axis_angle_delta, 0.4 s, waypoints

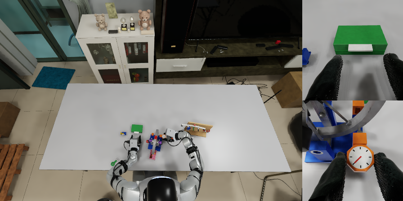R 345 -63 72, 18 75 -63, 97 -23 0, 31. L 361 148 35, 96 -7 -26, -7 -100 0, 48. Camera 28 42 1169, 49 -1 -87, -1 -100 0

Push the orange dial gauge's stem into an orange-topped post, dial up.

right position: 0.0 0.2 0.0; rotation: -0.21 -0.84 0.50 0.7; gripper: 0.0
left position: 0.0 0.0 0.0; rotation: -0.65 -0.73 -0.20 0.1; gripper: 4.8
